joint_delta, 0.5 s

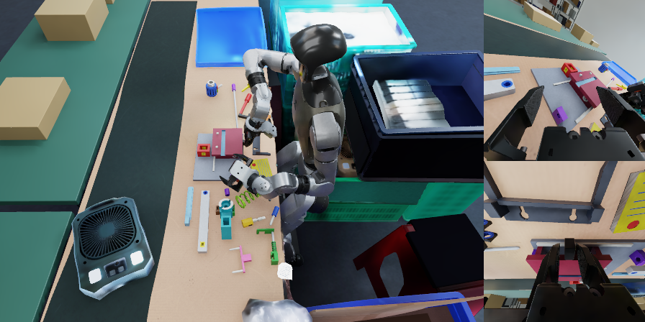R joints -82 -47 102 -38 -37 22 71, 201 -64 36, 26 -1 -96, 5 100 0, 24. L joints -1 11 15 -29 -20 51 -47, 271 84 86, 67 -70 -24, -57 -69 44, 82. Camera 260 737 948, -3 -61 -79, -100 5 0

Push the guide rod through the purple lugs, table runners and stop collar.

R468476463437540515540501
